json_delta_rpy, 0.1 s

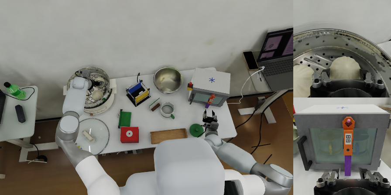R 487 -407 98, 84 -28 -46, -31 -95 1, 44. L 781 344 164, 54 -19 -82, -33 -94 0, 68. Camera 14 57 1409, 43 -3 -90, -11 -99 -2

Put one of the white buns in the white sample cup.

{"right": {"position": {"x": -0.1, "y": -0.4, "z": 0.1}, "rotation": {"roll": -0.3, "pitch": 0.0, "yaw": 0.0}}, "left": {"grip": 0.62}}
